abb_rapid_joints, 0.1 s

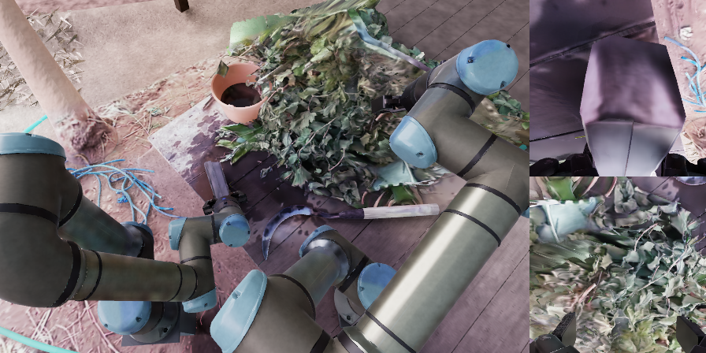R joints 44 -128 111 -95 -70 -41, 373 -363 426, 48 0 -88, 0 100 1, 88. L joints 8 -91 152 -143 -48 -101, 347 96 54, 65 20 -73, -29 96 0, 49. Camera -106 -32 1031, 47 -2 -88, -6 -100 -1
T_ROB_R: MoveAbsJ [44.5,-127.7,111.4,-95.5,-70.1,-40.6], vmax, fine, tool0;
T_ROB_R: g_MoveTo 87.6;
T_ROB_L: MoveAbsJ [7.8,-91.3,151.5,-143.1,-47.7,-100.7], vmax, fine, tool0;
T_ROB_L: g_MoveTo 49.1;

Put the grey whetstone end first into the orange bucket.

T_ROB_L: MoveAbsJ [7.8,-99.8,148.9,-132.0,-47.6,-100.7], vmax, fine, tool0;
T_ROB_L: g_MoveTo 9.0;
